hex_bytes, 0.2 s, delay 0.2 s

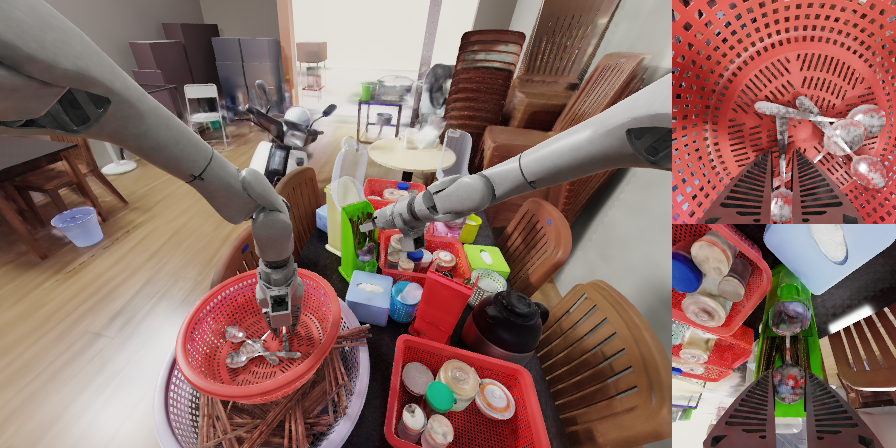R 108 502 688, -38 66 65, -86 0 -50, 41. L -125 615 395, -4 100 -1, -98 -4 -21, 26. Base. Camera 746, 0 58 81, 100 -1 0

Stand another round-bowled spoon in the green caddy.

8587E585880E810800FFF7E480E8017E27F77FAFFF800800800
